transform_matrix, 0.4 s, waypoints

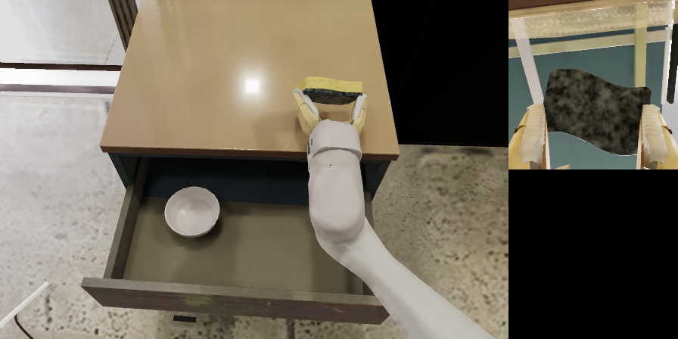R 720 -196 347, 100 1 -3, -1 99 10, 107. Camera 179 -76 924, 55 2 -84, 3 -100 0
matrix: -0.030 -0.010 0.999 0.720 0.104 0.994 0.014 -0.196 -0.994 0.105 -0.029 0.347; gripper: 0.107

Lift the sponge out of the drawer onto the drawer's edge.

matrix: -0.008 0.005 1.000 0.736 0.013 1.000 -0.005 -0.195 -1.000 0.013 -0.008 0.323; gripper: 0.069
